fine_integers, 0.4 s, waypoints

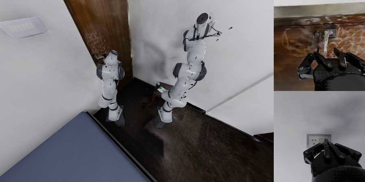R 619 -635 871, 78 -52 -34, 55 83 1, 3. L 602 546 547, 57 82 0, 1 -1 100, 66. Camera -457 5 1114, 62 4 -79, 4 -100 -2
61936,-63458,87070,5643,18584,-3867,252,60159,54631,54724,6024,18805,18824,6551

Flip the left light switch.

62885,-63794,86913,5604,18609,-3872,10,59524,53782,54904,6100,18714,18842,6610
